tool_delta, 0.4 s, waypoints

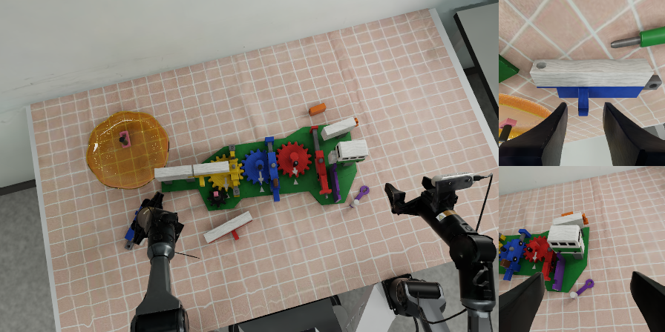R 374 920 197, -23 68 69, 97 13 19, 89. L -297 1110 150, -45 87 18, -40 -1 -92, 37. Camera 1180, 0 97 26, 100 0 0

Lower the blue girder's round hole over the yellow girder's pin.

R500500500500500500501 L498499531501500500501
